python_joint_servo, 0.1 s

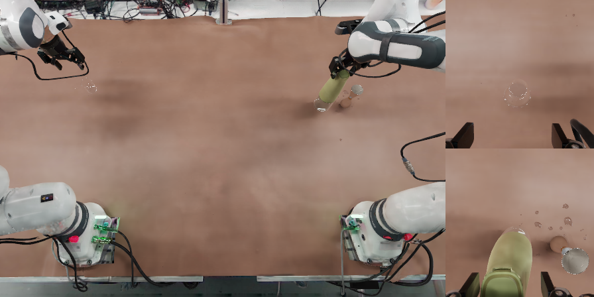R joints 7 -2 3 -131 2 131 -1, 502 -427 219, -1 2 -100, 18 -98 -2, 65. L joints 12 14 -4 -118 0 133 7, 575 615 170, 0 0 -100, 1 -100 0, 81. Camera -87 14 1043, 34 0 -94, 0 -100 0
right.servo_j([0.128, -0.030, 0.047, -2.291, 0.031, 2.283, -0.013])
right.gripper.move(0.065)
left.servo_j([0.204, 0.242, -0.071, -2.062, 0.007, 2.326, 0.121])
left.gripper.move(0.081)

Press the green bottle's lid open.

right.servo_j([0.130, -0.016, 0.051, -2.293, -0.004, 2.306, 0.008])
right.gripper.move(0.064)
left.servo_j([0.204, 0.242, -0.071, -2.062, 0.008, 2.326, 0.121])
